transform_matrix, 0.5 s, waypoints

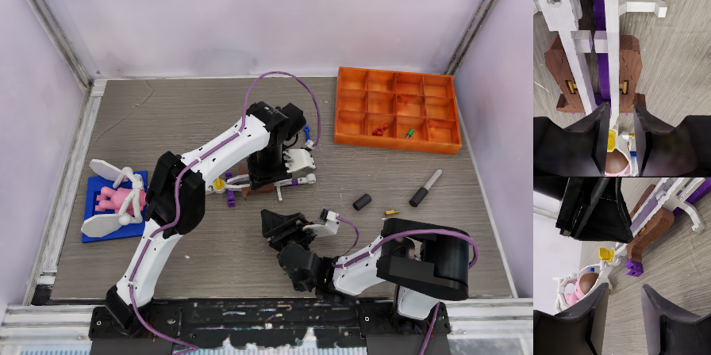R 221 -9 100, 96 22 -16, -2 -52 -85, 32. L 329 28 71, 0 0 -100, -99 -17 0, 23. Camera -162 -9 962, 49 1 -87, -1 -100 -2
right matrix: 0.269 -0.023 0.963 0.221 -0.824 -0.523 0.218 -0.009 0.499 -0.852 -0.160 0.100; gripper: 0.032
left matrix: 0.166 -0.986 0.001 0.329 -0.986 -0.166 0.003 0.028 -0.002 -0.001 -1.000 0.071; gripper: 0.023

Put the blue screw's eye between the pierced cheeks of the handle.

right matrix: 0.268 -0.022 0.963 0.221 -0.827 -0.519 0.219 -0.009 0.495 -0.855 -0.157 0.102
left matrix: 0.180 -0.983 0.016 0.331 -0.983 -0.181 -0.013 0.029 0.016 -0.014 -1.000 0.083; gripper: 0.022
